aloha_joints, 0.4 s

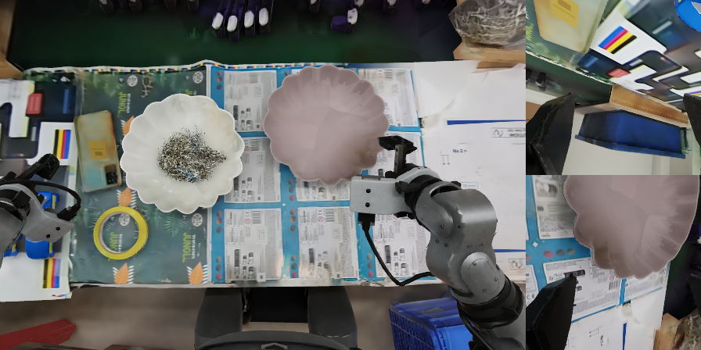R joints -18 -52 6 -40 -32 34 75, 282 -167 144, 53 23 -81, 83 6 56, 78. L joints -37 110 -62 2 46 -11 -11, 273 403 115, 60 26 -76, -57 80 -17, 79. Camera 152 0 697, 20 3 -98, 1 -100 -3
[-0.641, 1.912, -1.077, 0.031, 0.796, -0.185, -0.200, 0.99, -0.309, -0.908, 0.104, -0.691, -0.553, 0.590, 1.316, 0.98]

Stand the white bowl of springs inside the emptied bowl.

[-0.649, 1.923, -1.099, -0.219, 0.508, -0.070, -0.229, 1.00, -0.309, -0.908, 0.104, -0.691, -0.553, 0.590, 1.316, 1.00]
